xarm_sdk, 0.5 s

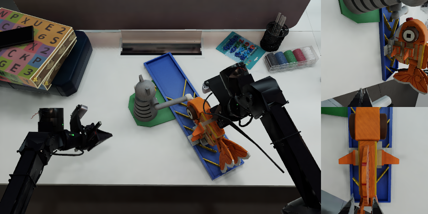R 345 -161 236, 27 14 -95, 45 -89 0, 18. L 312 178 171, 35 -70 -63, 19 -60 78, 0. Camera 5 1 938, 47 2 -88, 0 -100 -2
right.set_servo_cartesian([344.6, -160.9, 235.9, 179.9, -17.9, 26.9])
right.set_gripper_position(172)
left.set_servo_cartesian([311.9, 178.3, 170.8, 128.9, -4.1, 23.0])
left.set_gripper_position(0)

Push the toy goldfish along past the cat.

right.set_servo_cartesian([321.3, -172.1, 255.7, 184.8, -14.8, 10.9])
right.set_gripper_position(175)
left.set_servo_cartesian([340.0, 132.5, 163.1, 129.7, -13.7, 34.4])
